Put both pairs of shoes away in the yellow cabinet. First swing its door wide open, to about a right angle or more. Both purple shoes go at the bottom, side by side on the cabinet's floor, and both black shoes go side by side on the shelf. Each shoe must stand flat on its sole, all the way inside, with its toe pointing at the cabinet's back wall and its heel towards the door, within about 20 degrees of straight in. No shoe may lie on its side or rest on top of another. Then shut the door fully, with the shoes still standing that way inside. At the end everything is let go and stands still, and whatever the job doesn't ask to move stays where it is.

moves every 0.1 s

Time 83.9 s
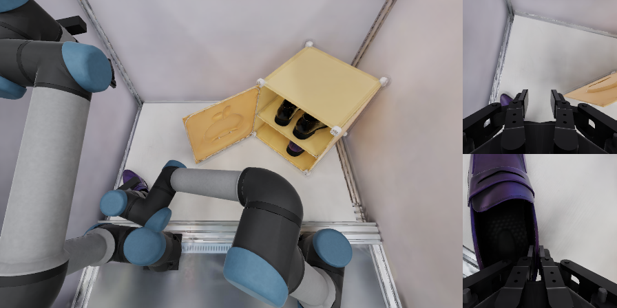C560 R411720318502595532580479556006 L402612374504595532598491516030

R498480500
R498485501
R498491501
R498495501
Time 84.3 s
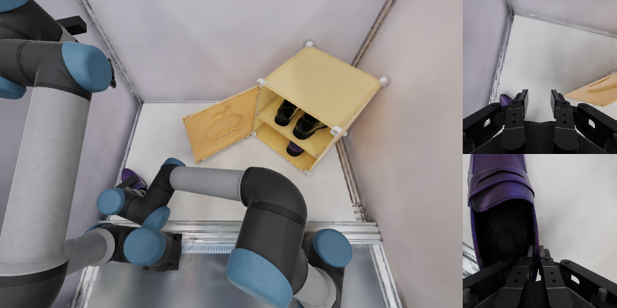C560 R411717318502595532580479556006 L402612374504595532598491516030

R498495501
R498495501
R498496500
R499497500
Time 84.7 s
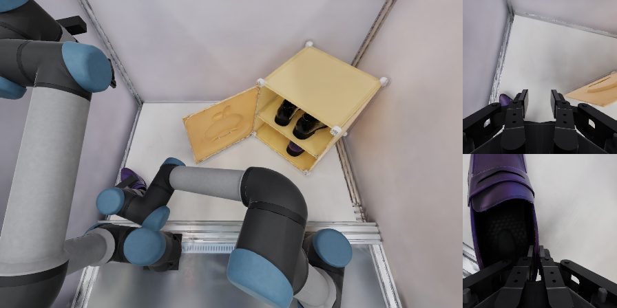C560 R411716318501595532580479556006 L402612374504595532598491516030

R499498500
hold
hold
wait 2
R508497500500502500494
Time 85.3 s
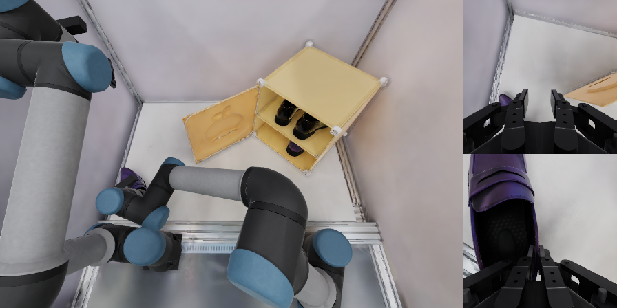C560 R411716318501595533580480556006 L402612374504595532598491516030

R528489500499505500494
R557480498497511500494
R583475494495515500494
R602476487495519500494
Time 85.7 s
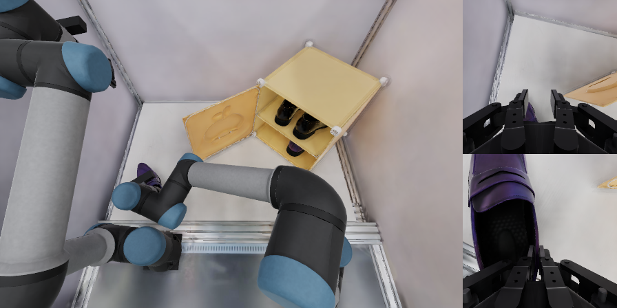C560 R432709317505596528587482545006 L402612374504595532598491516030

R611482480495520501494
R610490475495520501494
R599499472495518500494
R579505475496515500494
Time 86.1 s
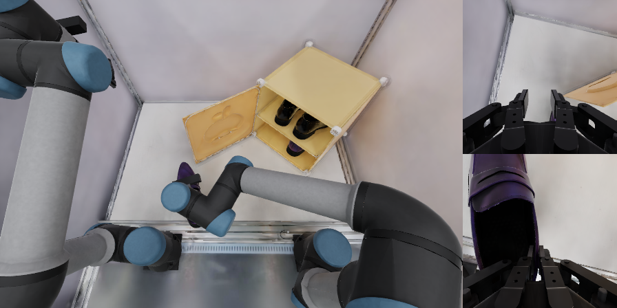C560 R470705308511597521596484524006 L402612374504595532598491516030

R550506482497510500494
R523505491498505500494
R506503497
R502503499
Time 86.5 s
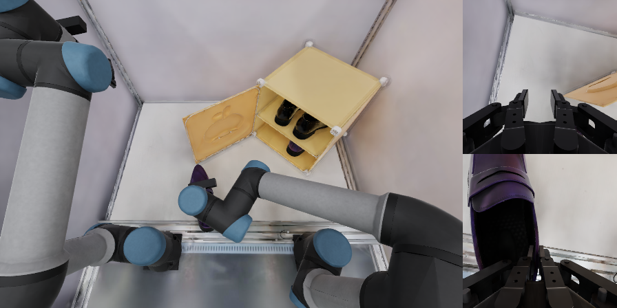C560 R479705304511598519597485518006 L402612374504595532598491516030

R502503499
R502503499
R501502499
hold
R505505508501504499494
R516514528502517498494
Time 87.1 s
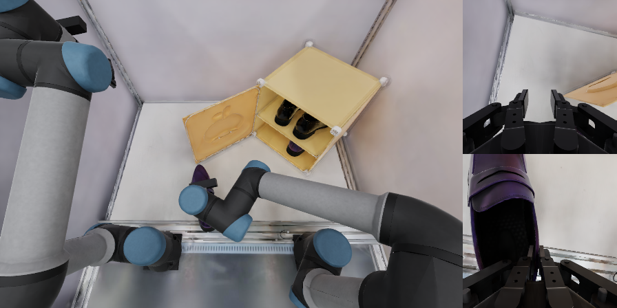C560 R480707306513597518598484514006 L402612374504595532598491516030

R533524552504532497494
R548532566505544496494
R557533566506546495494
R555530555505542495494
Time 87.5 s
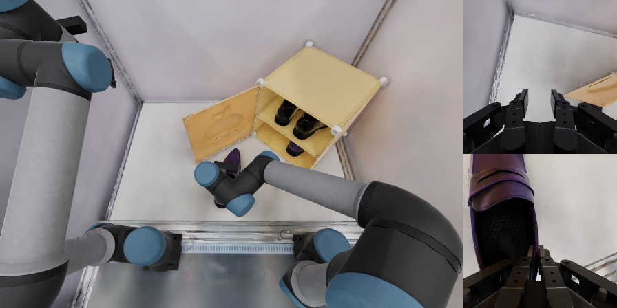C560 R497718328527595514591480463006 L402612374504595532598491516030

R540520535504528496494
R519510516502513498494
R505502504
hold
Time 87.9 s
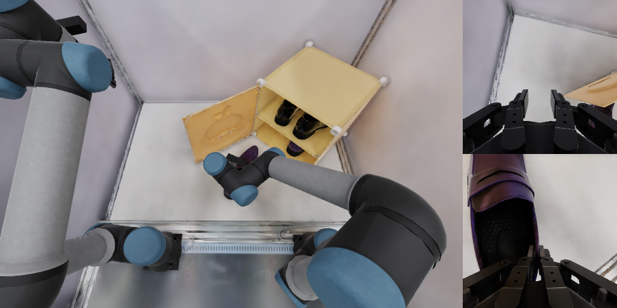C560 R505721334531594511582479447006 L402612374504595532598491516030

hold
hold
R500500500501500502524
R501500500503500504524
R500500500506500503524
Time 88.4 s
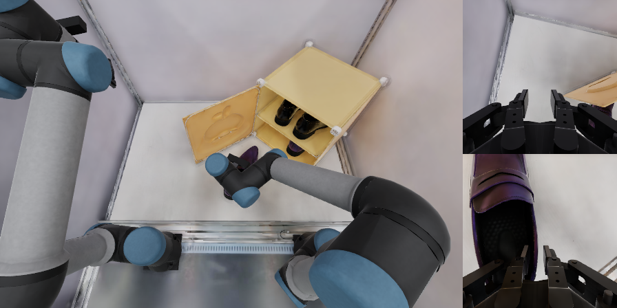C560 R505721334529595513582482446024 L402612374504595532598491516030

R499501499509501501511
R498501498510501499500
R499501498509501499500
R500500500507500497500
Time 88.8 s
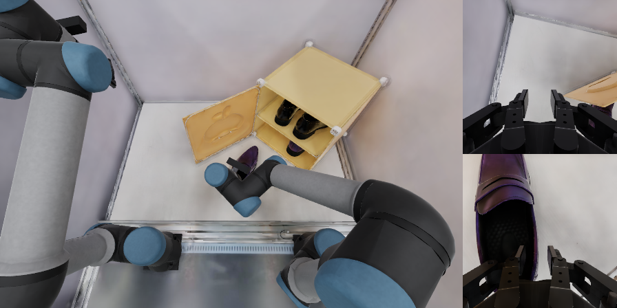C560 R505721334530593524582488444030 L402612374504595532598491516030

R501501501506499496500
R502501502506498496500
R502500502506497496500
R502500501505497496500
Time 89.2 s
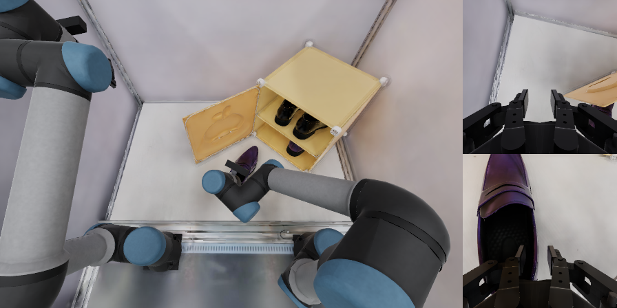C560 R505721335534589532582489445030 L402612374504595532598491516030

R501501500503498497500
hold
hold
hold
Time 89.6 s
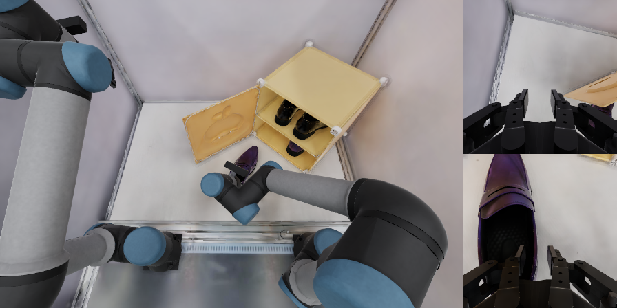C560 R505721335535588534583488445030 L402612374504595532598491516030

hold
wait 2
R499500500499500499470
R499500500498500498470
R499499500498500497473
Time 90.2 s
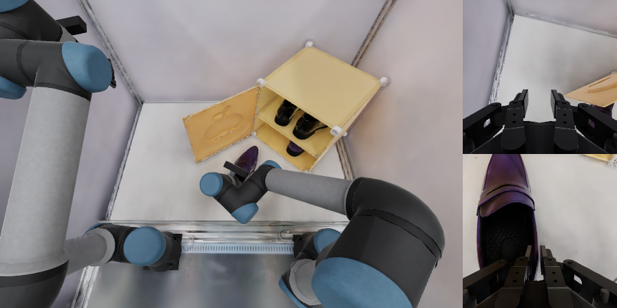C560 R505721335536587532583486446008 L402612374504595532598491516030

R499499501497500496489
R499498501497500495494
R499498502497500495494
R499493501499500497494
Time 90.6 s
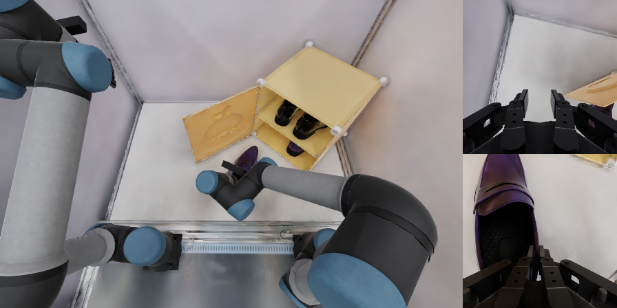C560 R506721335541586529582479446006 L402612374504595532598491516030

R499487502
R498482501
R499480502
R498486502
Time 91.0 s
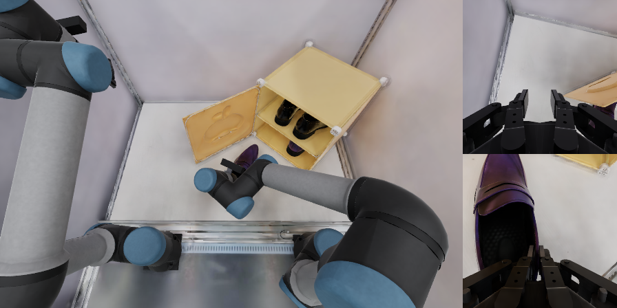C560 R506716334542586529582479446006 L402612374504595532598491516030

R499492502
R499497502
R499496502
R499497502
R499497502
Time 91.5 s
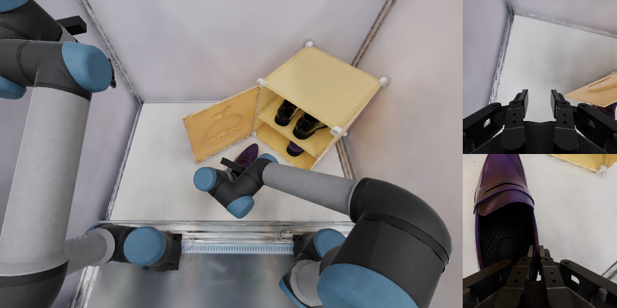C560 R505716335541586529582479446006 L402612374504595532598491516030

R499498502
R499498501
hold
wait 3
R505499509499502500494
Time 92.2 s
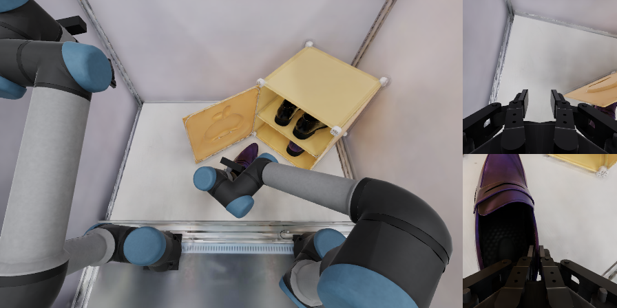C560 R505715335541586529582479446006 L402612374504595532598491516030

R517497529499505500494
R534495552499509500494
R547494565500511499494
R551494561500512499494
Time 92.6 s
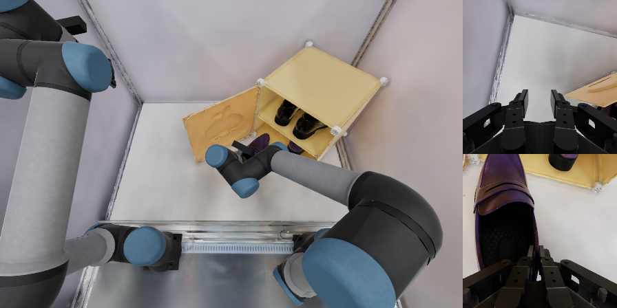C560 R518713353545586524575478437006 L402612374504595532598491516030

R539496542500508499494
R520498519500504500494
R505500505
hold
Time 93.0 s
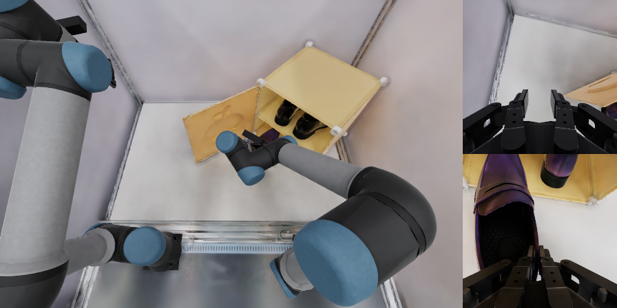C560 R525712361546586522571478434006 L402612374504595532598491516030

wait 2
R512504522500502500494
R546509566502505500494
R583514600503509499494
R587513588503508498494
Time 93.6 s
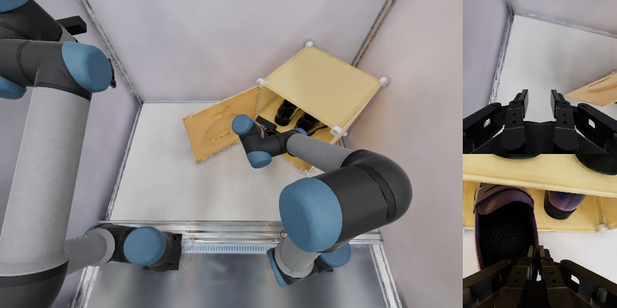C560 R544715384548585520566480428006 L402612374504595532598491516030

R551508545501505498494
R515503511
hold
hold
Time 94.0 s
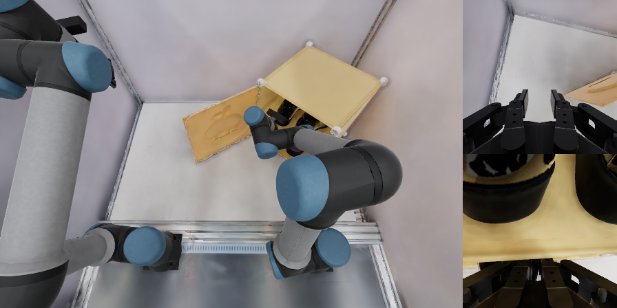C560 R553716391550584520564479426006 L402612374504595532598491516030

hold
R500500499503499502524 L500500500500500500540
R500500499505499504524 L500500500500500500540
R500500499506499505524 L500499500500500500540
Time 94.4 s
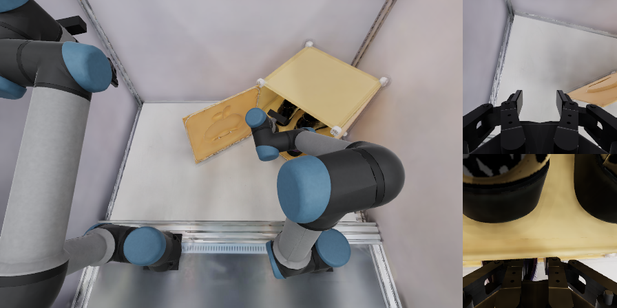C560 R552716391547585524565484426025 L402612374504595532598491516050

R501501499505500505511 L500499501500500500540
R501501498503500503500 L500499501500500500528
R501501498 L500500500500500500517
R500500498
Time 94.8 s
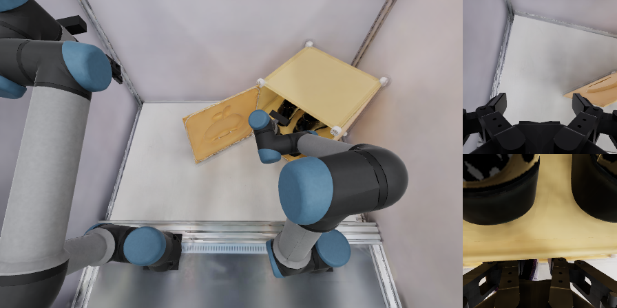C560 R553716392544585527566489425030 L402612374504595532598491516084

R500500498
R500501498
hold
R484477495505498498500
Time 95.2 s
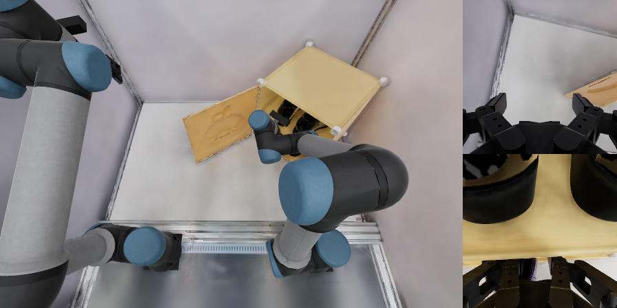C560 R553716391544586527566489425030 L402612374504595532598491516085

R456434485516494496500
R446417478521492495500
R466445484514495498500
R490484494504498499500
